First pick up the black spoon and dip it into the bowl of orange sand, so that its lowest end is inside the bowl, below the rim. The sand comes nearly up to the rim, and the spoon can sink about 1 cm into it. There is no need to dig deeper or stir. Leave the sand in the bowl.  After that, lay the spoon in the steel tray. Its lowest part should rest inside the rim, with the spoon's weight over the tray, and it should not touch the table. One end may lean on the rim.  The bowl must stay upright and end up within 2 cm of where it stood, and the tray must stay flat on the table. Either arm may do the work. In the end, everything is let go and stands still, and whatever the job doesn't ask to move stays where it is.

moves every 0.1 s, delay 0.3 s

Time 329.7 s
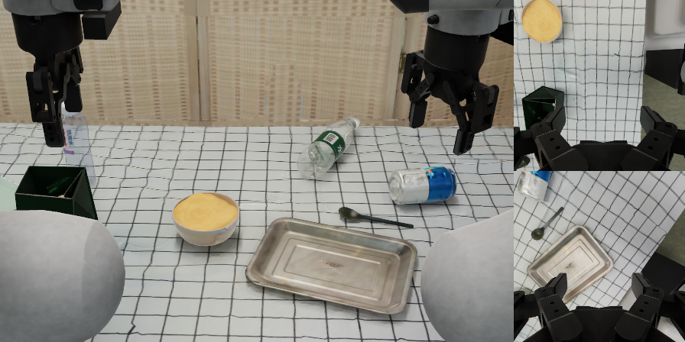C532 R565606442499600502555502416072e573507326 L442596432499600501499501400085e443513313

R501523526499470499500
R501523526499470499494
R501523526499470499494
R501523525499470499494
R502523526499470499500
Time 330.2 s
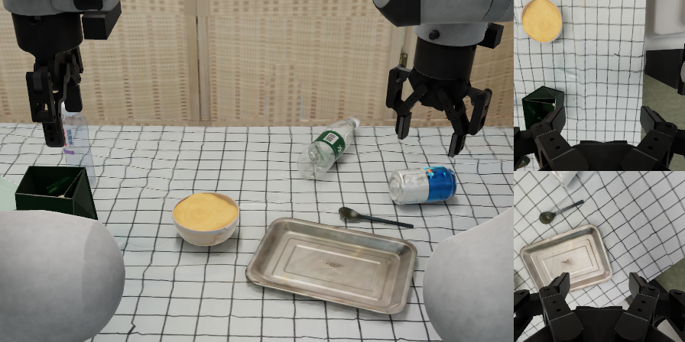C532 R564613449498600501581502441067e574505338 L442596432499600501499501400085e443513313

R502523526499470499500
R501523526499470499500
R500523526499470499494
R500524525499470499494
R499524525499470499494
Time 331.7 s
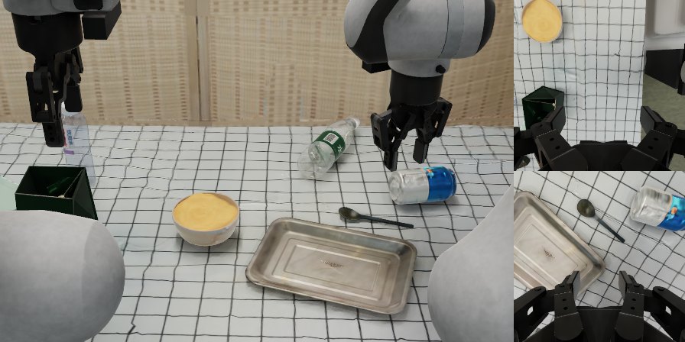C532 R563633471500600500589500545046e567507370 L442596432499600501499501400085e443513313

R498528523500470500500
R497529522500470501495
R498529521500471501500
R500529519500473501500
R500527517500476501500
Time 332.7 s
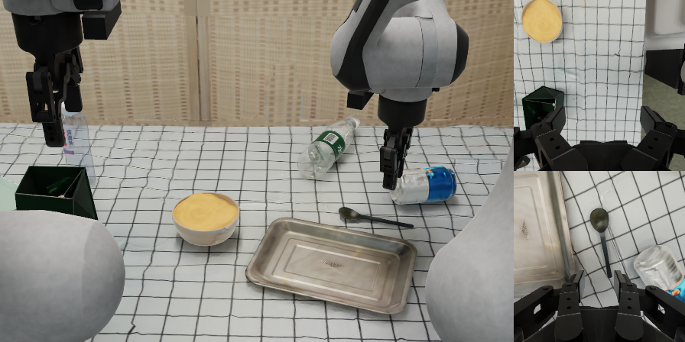C532 R562648481501600500542500591035e563514388 L442596432499600501499501400085e443513313

R499516506500488501500
R500517506500488501500
R500515506500491501500
R500512505500494501500
R500509505500496501500
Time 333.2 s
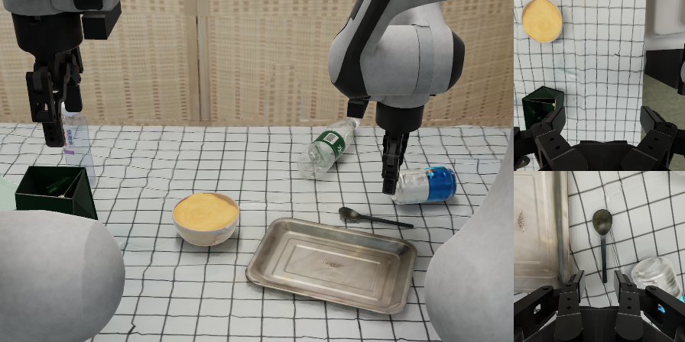C532 R562651483501600500530500596035e562515391 L442596432499600501499501400085e443513313

R500507505
R500506504
R500506504
R500506503
R500504502
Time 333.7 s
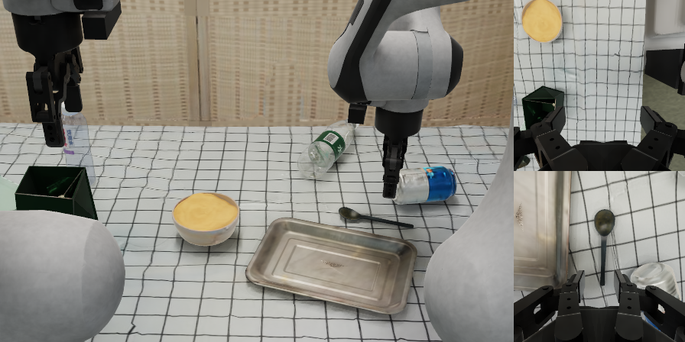C532 R562653483501600500524500597035e562517392 L442596432499600501499501400085e443513313

R499503501
R499500501
hold
hold
hold
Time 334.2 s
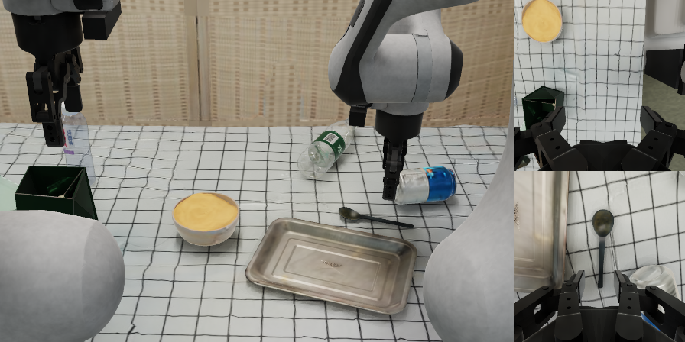C532 R562655484500600500523500597035e563517394 L442596432499600501499501400085e443513313

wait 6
R501513499500502500500
R501523500499503500500
R501532501499504500500
R501529502500503500500
R501528503
R500523504
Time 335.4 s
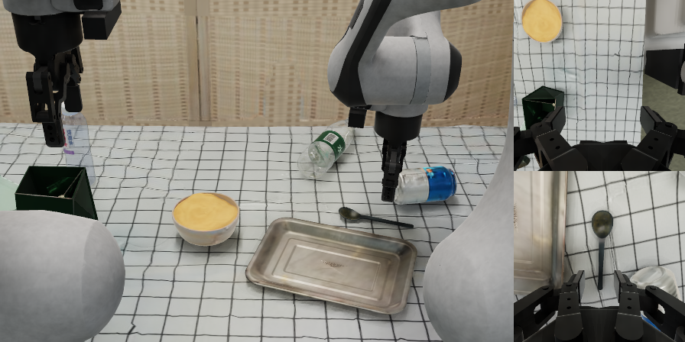C532 R562656484500600500524500597035e563518395 L442596432499600501499501400085e443513313

R500520505
R499518505
R499516505
R499515505
R500515505
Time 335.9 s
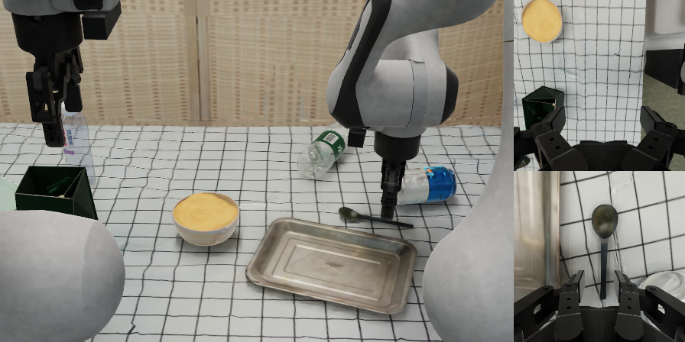C532 R562665483500600499525501597035e562522400 L442596432499600501499501400085e443513313

R500514505
R500513505
R500510505
R499508505
R499506505
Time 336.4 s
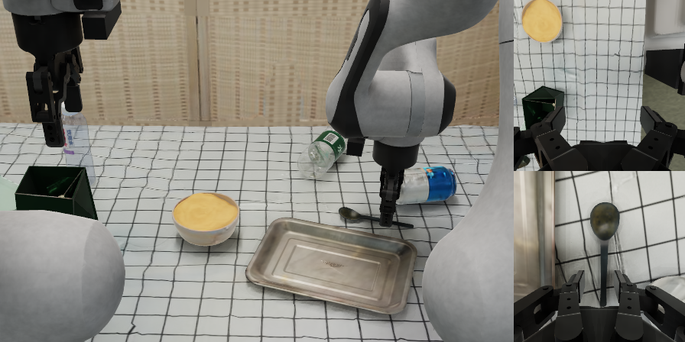C532 R562669483500600499526501597035e562524402 L442596432499600501499501400085e443513313

R499505505
R499504504
R500504504
R500504503
R500503503
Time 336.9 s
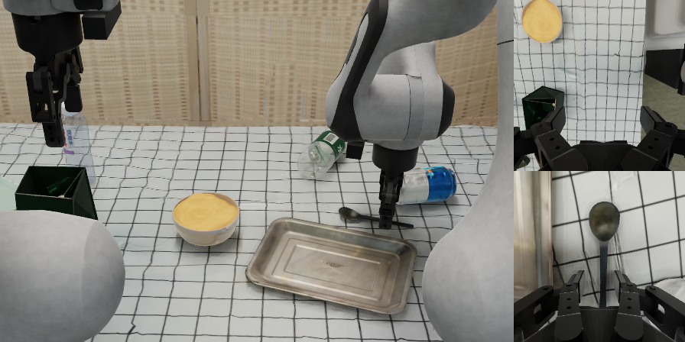C532 R562670484500600499526501597035e562525403 L442596432499600501499501400085e443513313

R500502502
hold
hold
hold
hold
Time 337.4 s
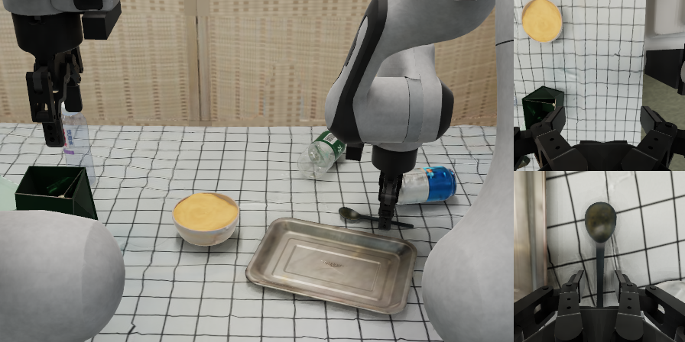C532 R562671485500600500526500597035e562526404 L442596432499600501499501400085e443513313

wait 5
R500499499500500500465
R500499499500500500465
R500499499500500500469
R500499499500500500478
R500499499500500500487
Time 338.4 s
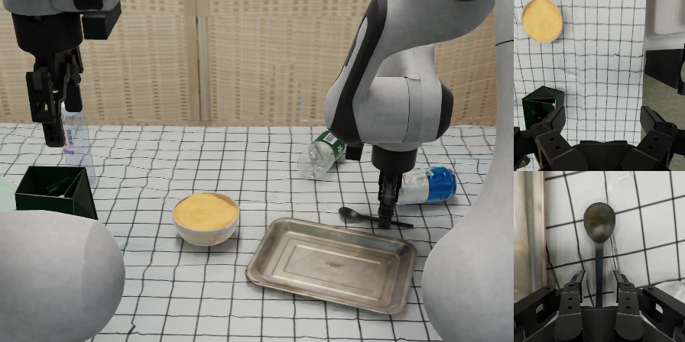C532 R562671485500600500526500597027e562526404 L442596432499600501499501400085e443513313

R500499499500500500492
R500499499500500500492
R500499499500500500492
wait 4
R499477499
R498455498
R488438496
R479428491
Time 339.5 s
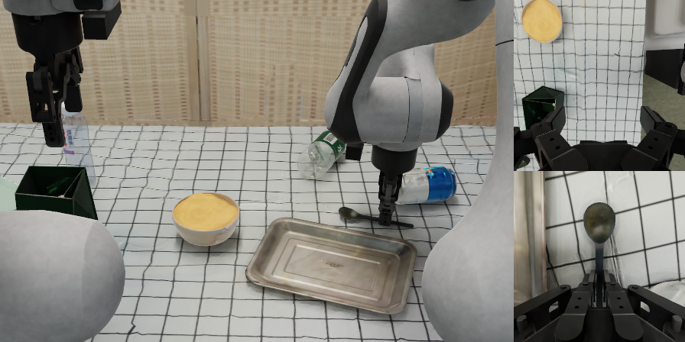C532 R562671485499600500526500597008e562525403 L442596432499600501499501400085e443513313

R468438486497499496492
R461453483496499494492
R458469482496499492492
R456483483495499490492
R457491484495499488492
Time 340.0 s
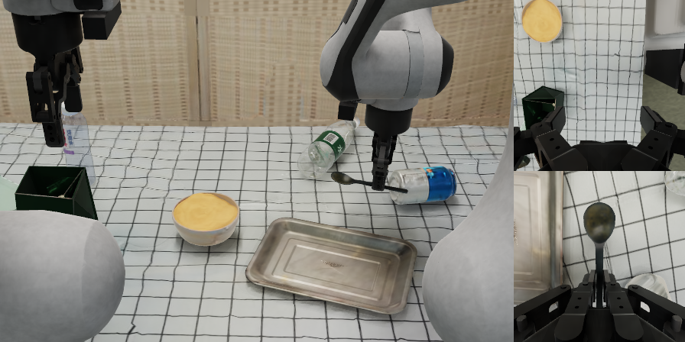C532 R556651486499600501526499596008e562517394 L442596432499600501499501400085e443513313

R458494486495499487492
R458494490495499487492
R457493493495499487492
R458493496495500487492
R458495498495500486492
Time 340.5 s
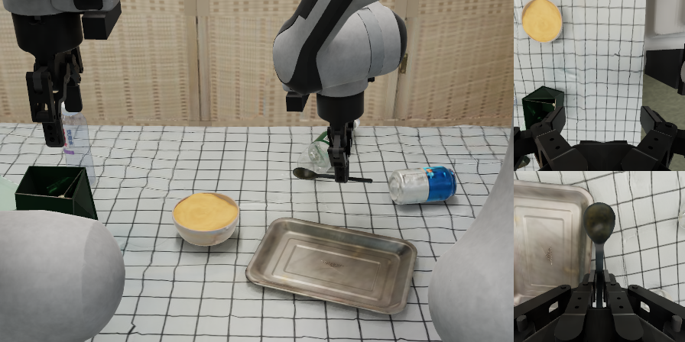C532 R538645480510599498525499597008e557514387 L442596432499600501499501400085e443513313

R458497499495500486492
R458499500496499485492
R457501501496499485492
R457501502496499485492
R460501503496500486492
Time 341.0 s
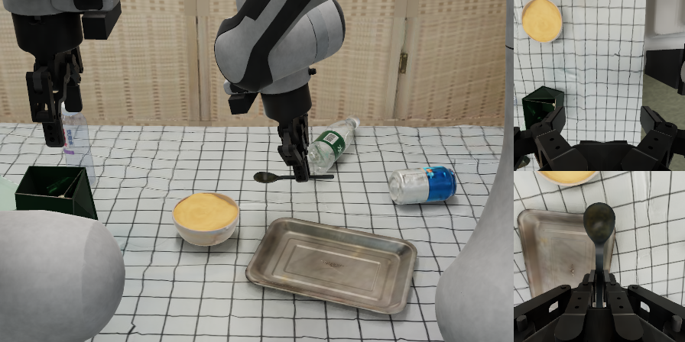C532 R521641475522597494524500597008e550516387 L442596432499600501499501400085e443513313

R470502505497500488492
R476505506497500489492
R482508506498500490492
R484509506498500490492
R486509505498500491492
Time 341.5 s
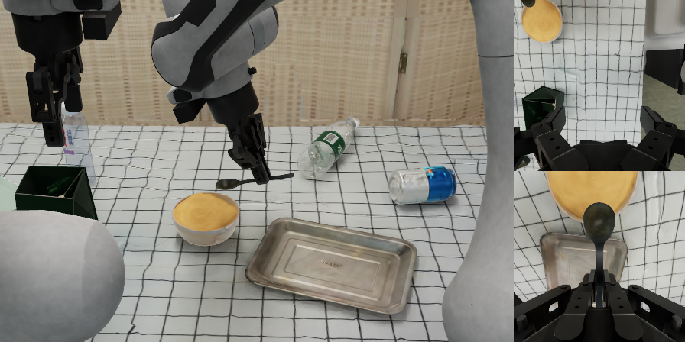C532 R505640472534593491524501597008e542521391 L442596432499600501499501400085e443513313

R487508505498500492492
R489506505499500493492
R491505505499499493492
R492504504499499493492
R491504503499499493492
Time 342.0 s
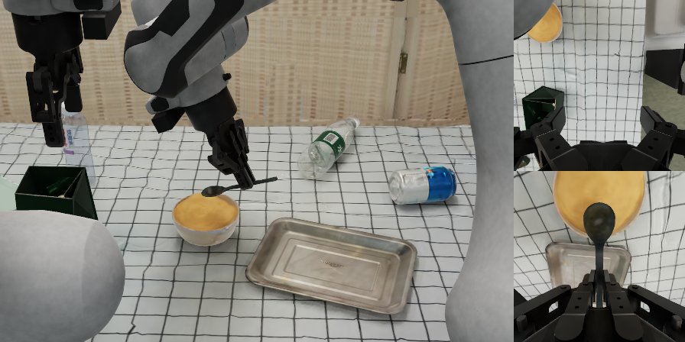C532 R499642471540591489524501597008e537525394 L442596432499600501499501400085e443513313

R492504504499500493492
R495504504500500494492
R498503505500500494492
R500502505500499495492
R501501504500499495492
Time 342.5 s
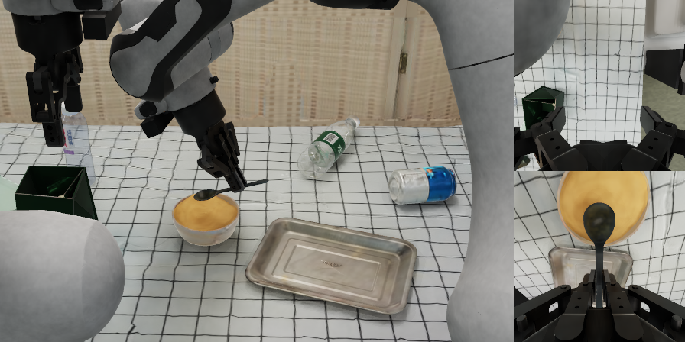C532 R496643471542590488524502597008e534528395 L442596432499600501499501400085e443513313

R501501504500499495492
R500501503500500496492
R500502503
R500502502
R502501502
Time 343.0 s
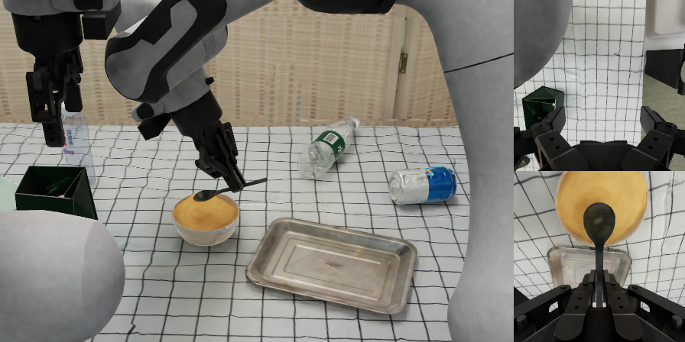C532 R496643471545588488524501597008e533529396 L442596432499600501499501400085e443513313

R502499501
R502498500
R501498499
R500499499
R500499498
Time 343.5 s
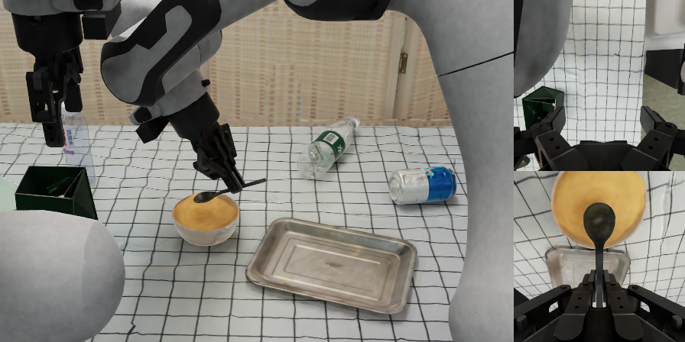C532 R496644472547588488524500597008e531531397 L442596432499600501499501400085e443513313

R500499498
R501499498
R501499499
R501499499
R501505499
R501510498
R501513498
R500516499
R499518500
R498518501
R498518502
R497518503
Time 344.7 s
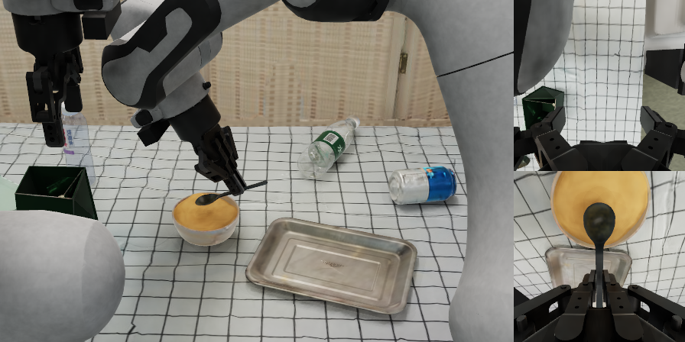C532 R496645472548587488524501597008e531531397 L442596432499600501499501400085e443513313

R497515503
R498512503
R498510504
R498508504
R498508504
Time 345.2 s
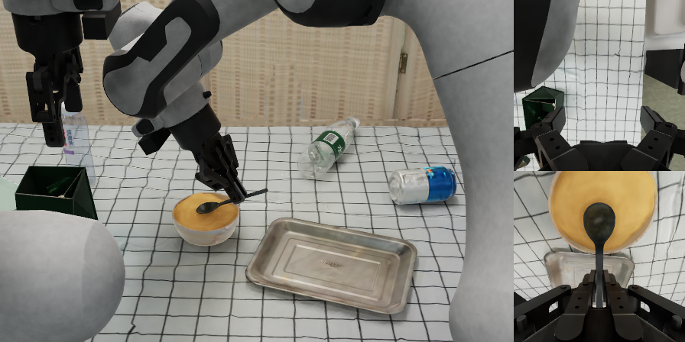C532 R496649471548587487524501597008e530533398 L442596432499600501499501400085e443513313

R498508504
R499507503
R500505502
R500503501
hold
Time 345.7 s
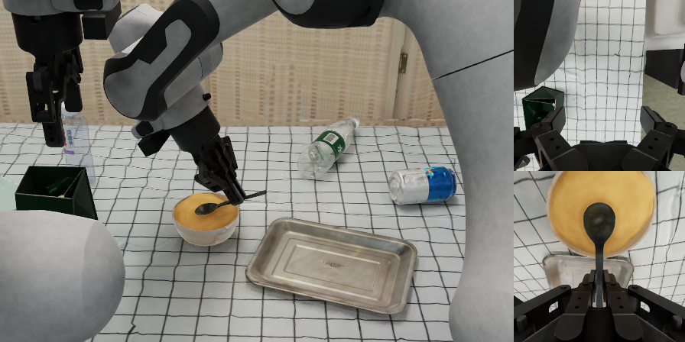C532 R496650472547587488524501597008e530533398 L442596432499600501499501400085e443513313

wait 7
R503480497500499503492
R506460496501499506492
R520461489502499509492
R533467481502499512492
R540480475501498513492
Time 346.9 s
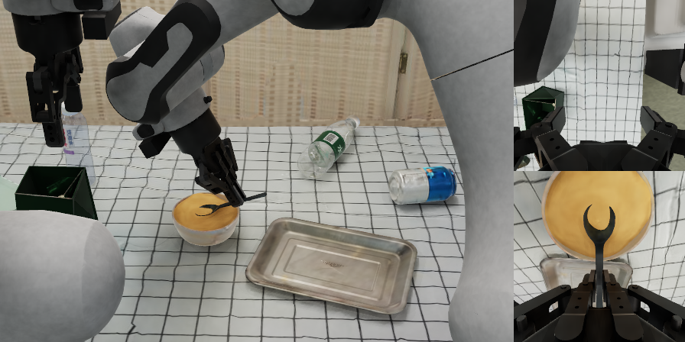C532 R496650472546588489524500597008e531532398 L442596432499600501499501400085e443513313

R545495469501498514492
R545504466501498514492
R541508465501498514492
R541509465501499514492
R541508466501499515492
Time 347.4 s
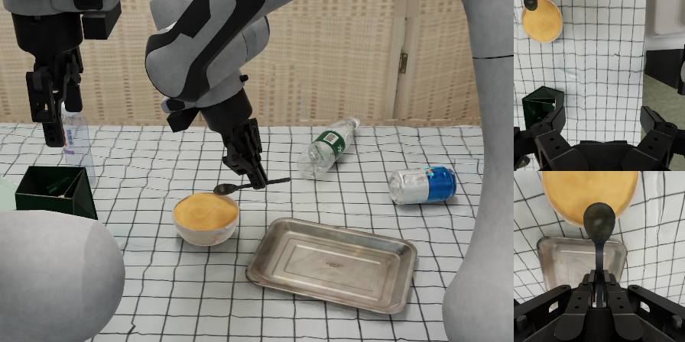C532 R507643471536593493524498597008e542521391 L442596432499600501499501400085e443513313

R539507469501499514492
R540509471502498514492
R540512473502498514492
R537513474502498513492
R535520476503499513492
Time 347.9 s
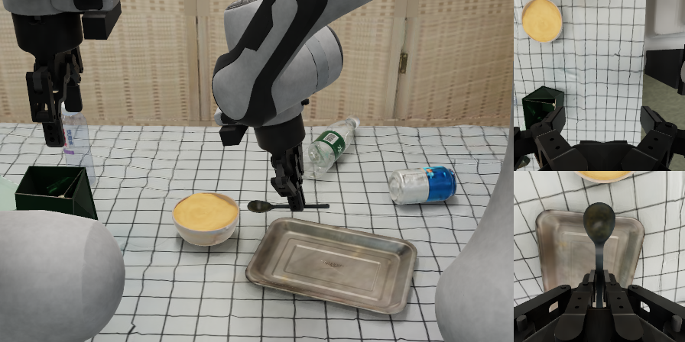C532 R522648463521598496525499597008e552513383 L442596432499600501499501400085e443513313

R531524479503499513492
R527526482503499512492
R520519487502498508492
R513518493501498505492
R506519497500498503492
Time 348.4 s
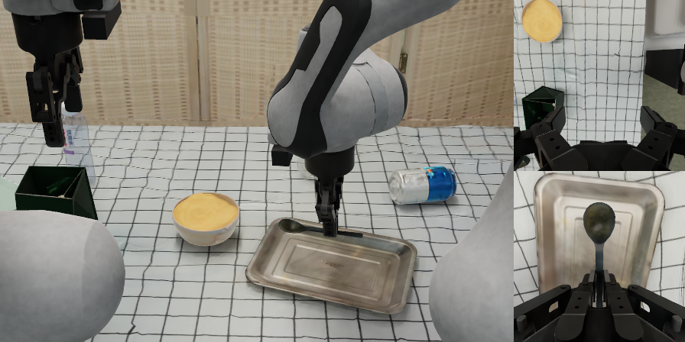C532 R534656456506600499524500597008e558511380 L442596432499600501499501400085e443513313

R502520499
R502521500
R502520500
R502515501
R501513502
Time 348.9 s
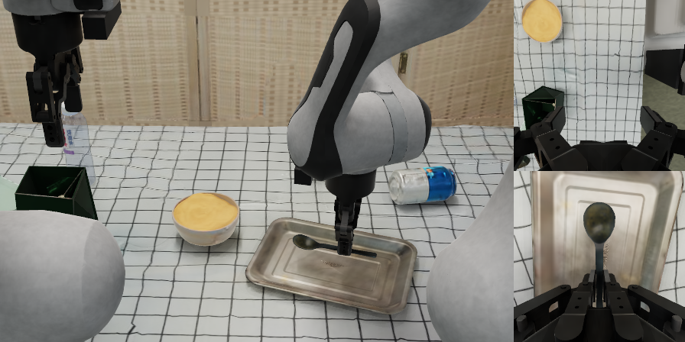C532 R539662453501600500524500597008e559512383 L442596432499600501499501400085e443513313

R501512502
R500512503
R500513503
R500511503
R500509504
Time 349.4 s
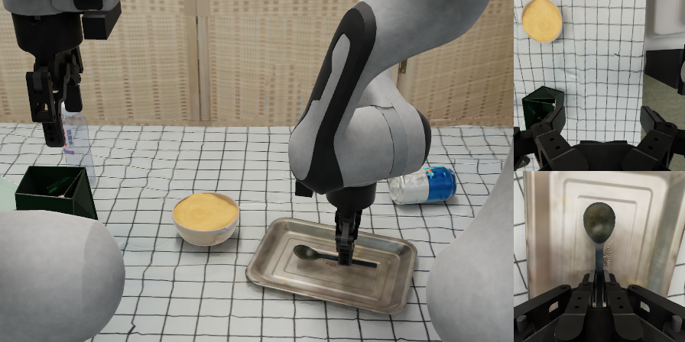C532 R539667452501600500524500597008e558514386 L442596432499600501499501400085e443513313

R501506504
R501504505
R500503505
R500503505
R500503505
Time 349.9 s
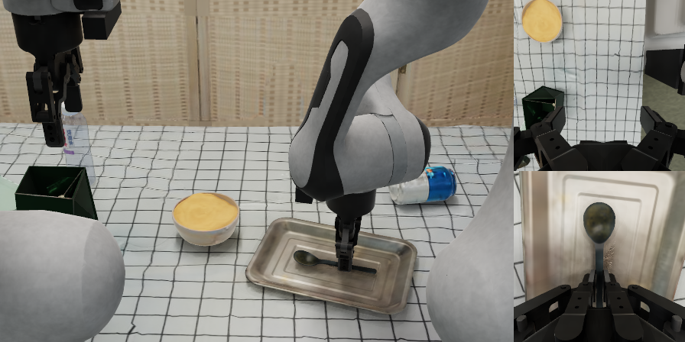C532 R539669452501600500524500597008e557515388 L442596432499600501499501400085e443513313

R500503504
R500503502
hold
hold
hold
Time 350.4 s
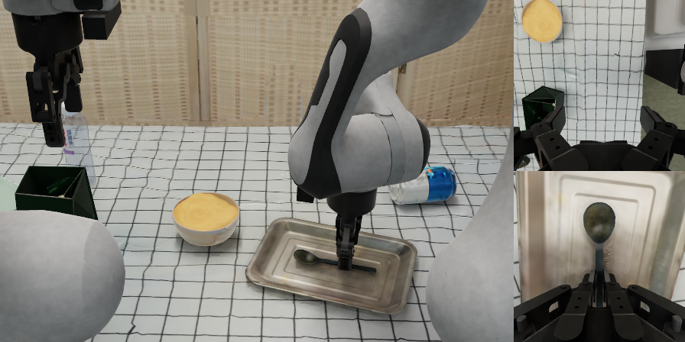C532 R540670453500600499523501597008e557515389 L442596432499600501499501400085e443513313

hold
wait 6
R500498500500501500540
R500498500500501500540
R500492500500501500540
R500486500500500500540
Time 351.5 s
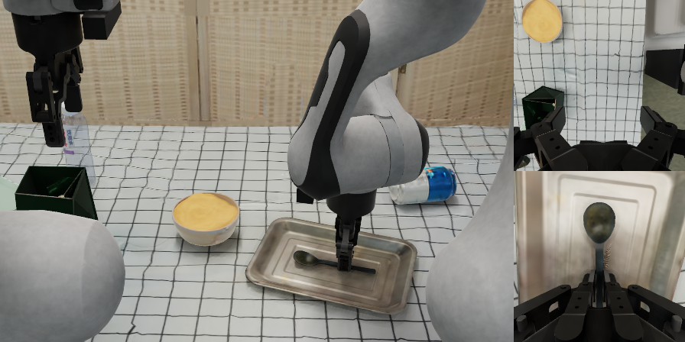C532 R539670453500600499523501597009e557516390 L442596432499600501499501400085e443513313

R500465499500500500540
R501446498500500500540
R501429495499500500540
R502418493499500499532
R502437491499500499524
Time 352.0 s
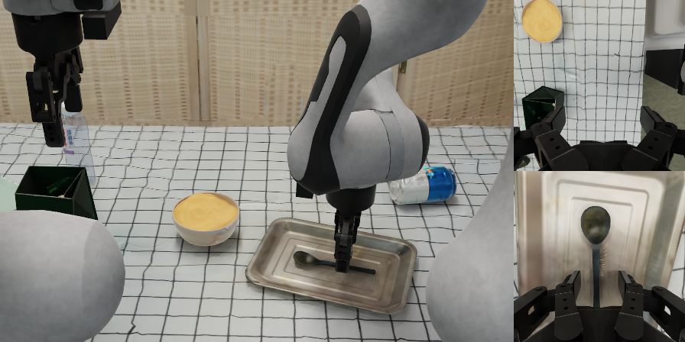C532 R539667454499600500523500597048e558514387 L442596432499600501499501400085e443513313

R503460489499500499515
R504483488498500499506
R504498487497501499500
R504503488497501499500
R503503490
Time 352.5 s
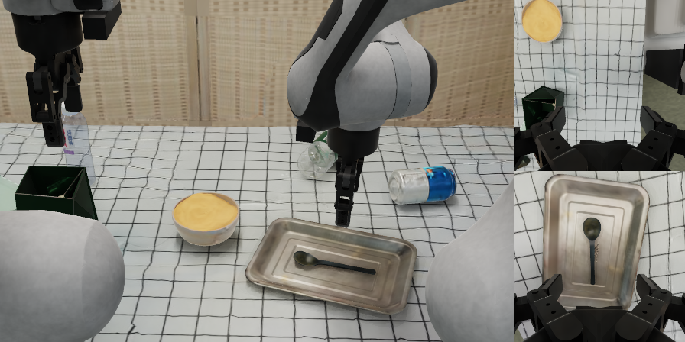C532 R538645456499600502523498597085e563507370 L442596432499600501499501400085e443513313

R502501493
R501499496
R500498498
R500497499
R500497500
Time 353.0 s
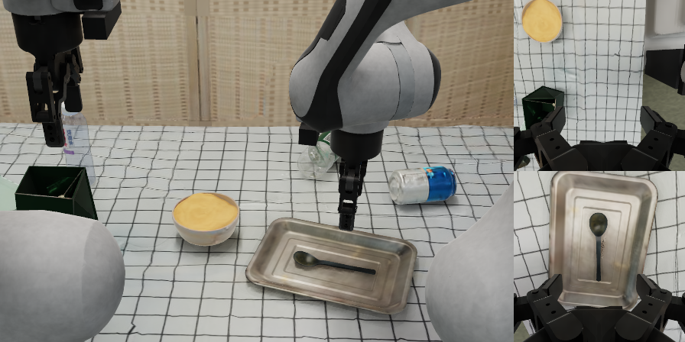C532 R539646453500600500523500597085e563506368 L442596432499600501499501400085e443513313

R500498500
hold
hold
hold
hold
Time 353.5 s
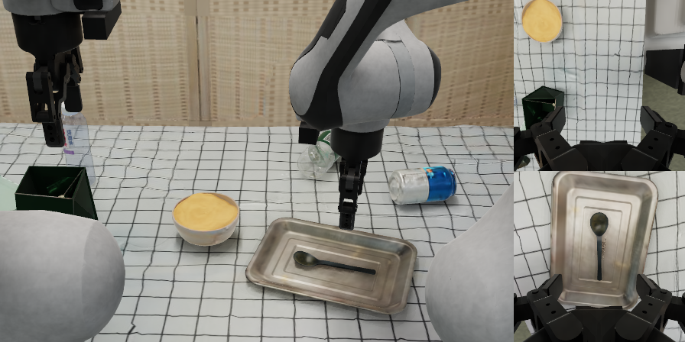C532 R539645453500600500523500597085e563506368 L442596432499600501499501400085e443513313

hold
hold
hold
hold
hold
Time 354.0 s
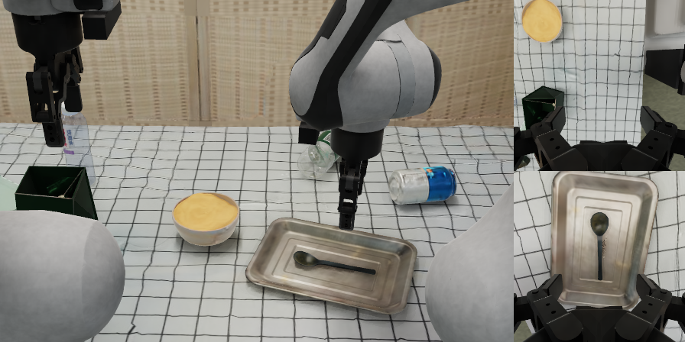C532 R539645453500600500524501597085e563506368 L442596432499600501499501400085e443513313

hold
hold
hold
hold
hold
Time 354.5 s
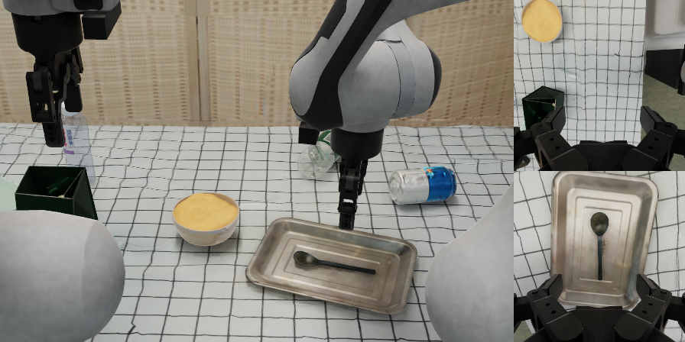C532 R539645453500600500524501597085e563506368 L442596432499600501499501400085e443513313

hold
hold
hold
hold
hold
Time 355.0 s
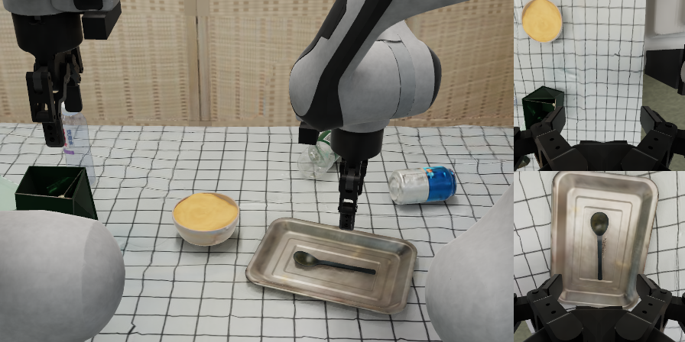C532 R539645453500600500523500597085e563506368 L442596432499600501499501400085e443513313

done
